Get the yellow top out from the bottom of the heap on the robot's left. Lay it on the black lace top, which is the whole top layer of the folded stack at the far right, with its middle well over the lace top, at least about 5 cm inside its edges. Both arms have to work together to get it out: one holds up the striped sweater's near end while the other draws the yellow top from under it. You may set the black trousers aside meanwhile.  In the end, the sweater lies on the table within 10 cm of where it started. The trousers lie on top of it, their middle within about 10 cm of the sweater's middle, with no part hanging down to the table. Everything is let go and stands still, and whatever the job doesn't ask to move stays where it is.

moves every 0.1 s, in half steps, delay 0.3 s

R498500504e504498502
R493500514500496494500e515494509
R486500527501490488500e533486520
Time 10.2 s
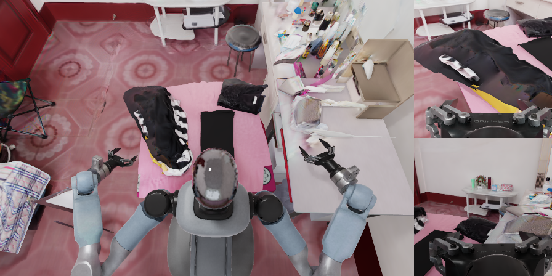C563 R615731366464526590593498538104e607750224 L394772369532559574592500460104e394737227

R477502542501484484500e550478532
R468504554503480482500e561470544
R455506563504474478500e570464557
R447510572504470474500e577458572
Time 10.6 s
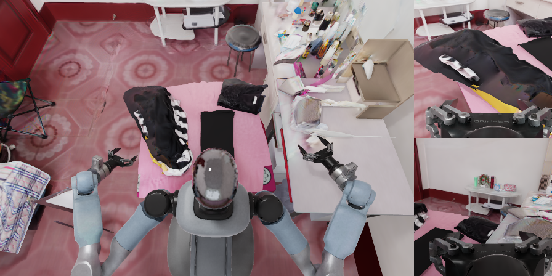C563 R611730372459528587589489545104e614746229 L394772369532559574592500460104e394737227

R432514577504466470500e580452586
R418520578506462468500e577448598
R402526579506458468500e572444611
R388536576506454468500e565440625
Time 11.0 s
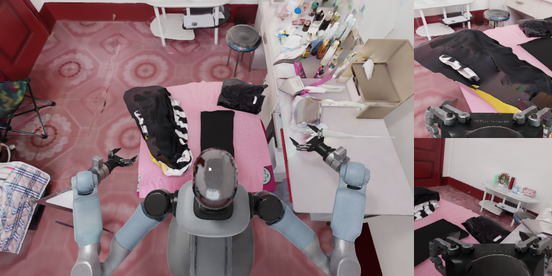C563 R600732385449533579575473560104e627739242 L394772369532559574592500460104e394737227

R377542568508450467500e555440636
R368552557508448467500e540442643
R359558544508446469500e525442650
R354566528508442470500e511444653
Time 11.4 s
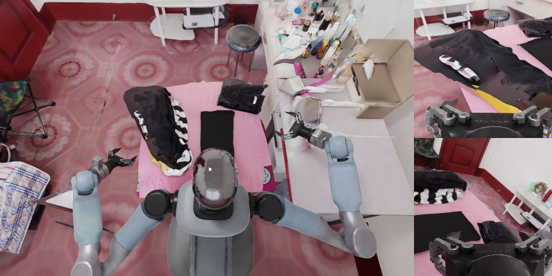C563 R577738400434543562543454578104e639728266 L394772369532559574592500460104e394737227

R355572512510440473500e495450654
R358578498508440472500e481454651
R365578484508442474500e468458646
R374578471508442478500e456464637
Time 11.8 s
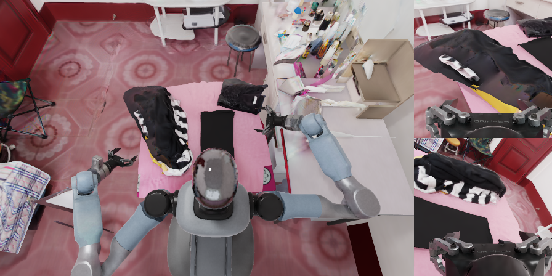C563 R544753405424557532491443581104e642716300 L394772369532559574592500460104e394737227

R386582462505444480500e449470625
R401576457505448482500e442476614
R413570454505452484500e441480598
R429562453503458486500e442486584
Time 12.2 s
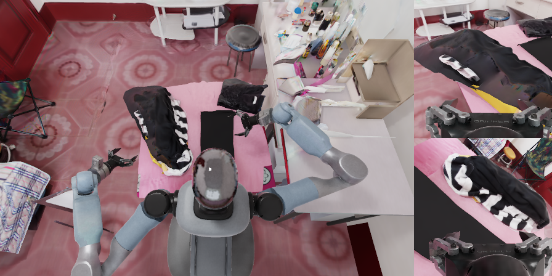C563 R518769398426568504451443566104e634709327 L394772369532559574592500460104e394737227

R443554456501464488500e447490570
R458544465501470492500e456492553
R472534474502478494500e467494538
R485520487502490496500e480498521
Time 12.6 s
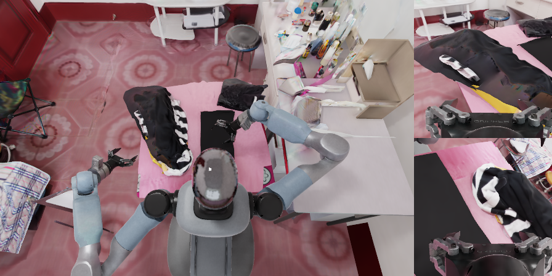C563 R505779389434573486431446548104e625706342 L394772369532559574592500460104e394737227

R494506496e493500508
hold
hold
hold
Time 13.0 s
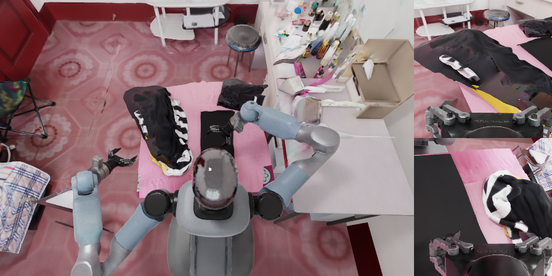C563 R502784386437576481425448541104e619705348 L394772369532559574592500460104e394736227

hold
L512506501500504502500e496490502
L546526505498512506500e486466505
L596552503495524508500e473432512
L649570492494536506500e462408523
L684578473492540497500e457396539
L704570452491538487500e456396551
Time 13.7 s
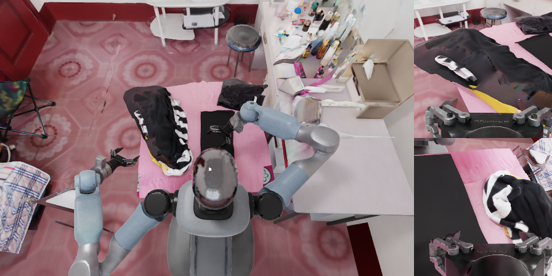C563 R501784386437576481425448541104e619705348 L406778370537561570587504450104e390727229

L703554432491532479500e460404557
L684534425492526475500e466422560
L647516432492516475500e472442552
L591506454493508483500e484466535
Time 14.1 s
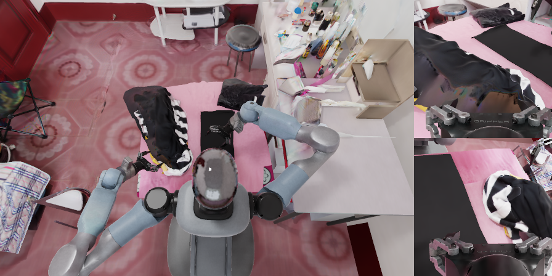C563 R501784386437576481425448541104e619705348 L444789362558559557573496431104e383711237

L540502477495504492500e493486516
L509500493
hold
hold
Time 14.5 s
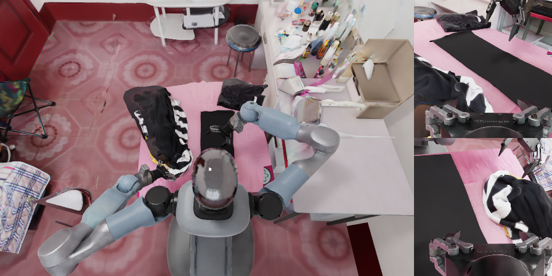C563 R501784386437576481425448541104e619705348 L459790354566554552568486428104e380703244

hold
L500504502
L502508502
L504514502500500502490e499534490
L504520502500500504490e499544486
L506518506500500502484
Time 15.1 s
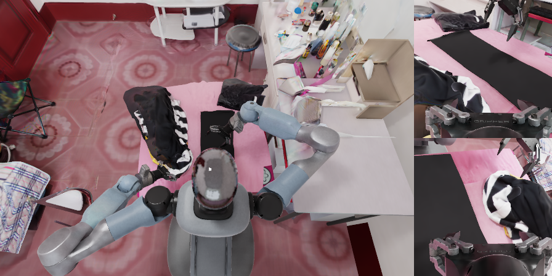C563 R501784386437576481425448541104e619705348 L460791355566554551568486428104e379704244

L506520506500500502490
L506524504498500504486e494538502
L506524502498500504490e496544498
L508520507500500502486
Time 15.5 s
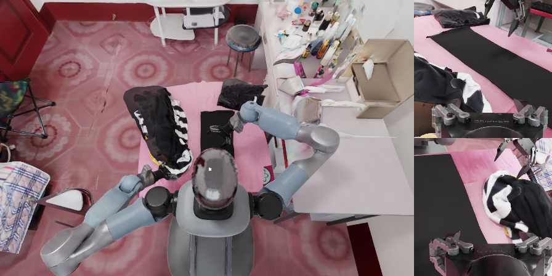C563 R501784386437576481425448541104e619705348 L460795355565556551568487428087e378710244

Re502514500 L506522506500500502490
Re502516500 L506524504500502502486
L506524504500502502490e491524513
L506524504498500504486e493526512
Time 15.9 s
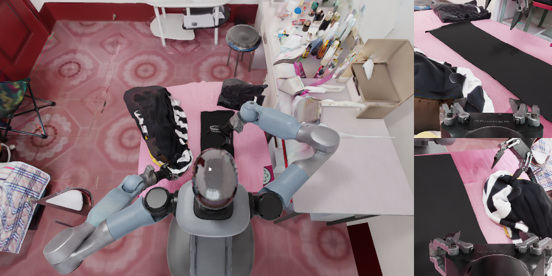C563 R501784386438576481425448540104e619705348 L461800356564558550568488428072e377715246

L506522504498500502491
L504524502500500502494
L498526502
L494524500
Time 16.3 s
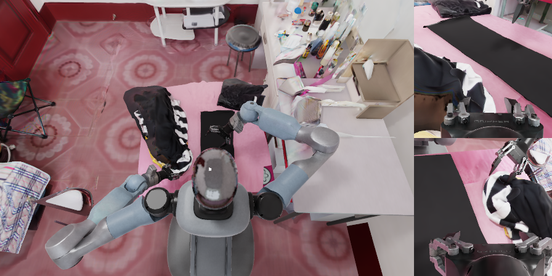C563 R501784386437576481425448541104e620706348 L463804356564559549568488427056e375718249

L490524499
L488520499498498504460
L488516499498498504460
L490514497496500504460
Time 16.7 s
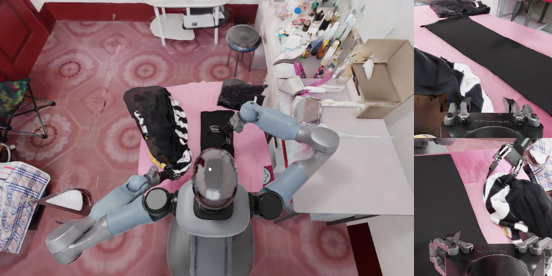C563 R501784386437576481425448541104e620707348 L464806357564558550567488427050e373719252

L496506498498500502474
L502502498500500500487
L504500496500500500491
L502500496498502500491
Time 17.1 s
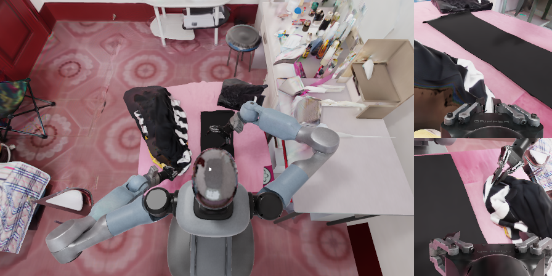C563 R501784386437576481425448541104e620707348 L462808357562560550568489428010e373719253

L502500496498502500491
hold
hold
hold
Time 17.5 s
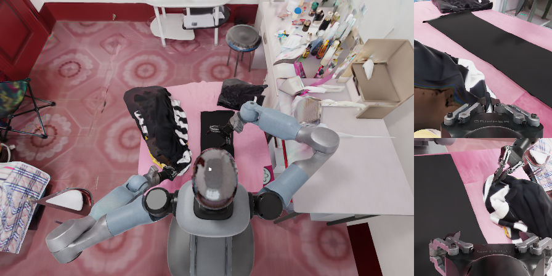C563 R501784386437576481425448541104e620707348 L462808357562560550568489428010e373719253

hold
L502496498
L502492500
L500484500
Re502512502 L500478502
Re502514500 L500476504500500498491
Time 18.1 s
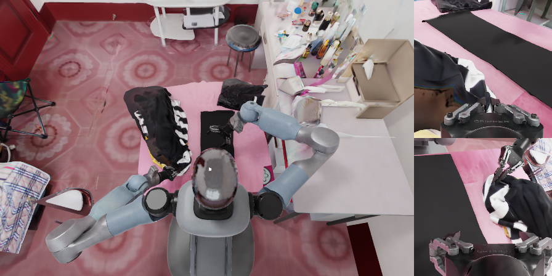C563 R501784386437576481425448541104e620707348 L463807357563561549568488427010e373719252

L500474504
R498502498 L498472506500498498491
R494506498 L500470506
R490510495500498500493 L497470508500500498491
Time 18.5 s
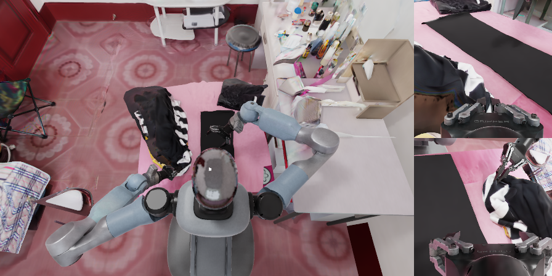C563 R501784386437576481425448541104e620708348 L462803356563561548568487428010e375719249

R486514493498498500493 L497470508
R484516493498500500488 L497468510
R482518495500500500492 L497468512500498500491
R482518493500500500489 L495468514
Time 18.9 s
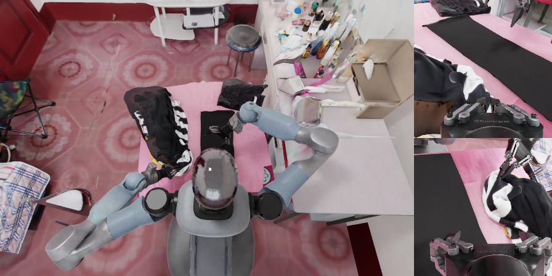C563 R500785385438576480424448540099e619709349 L462799356564561547567485428010e376719247

R481518491498500500492 L495468514
R482518493498500500488 L493468516502498498491
R482520493500498500492 L493468516
R482520493500498500489 L493470516
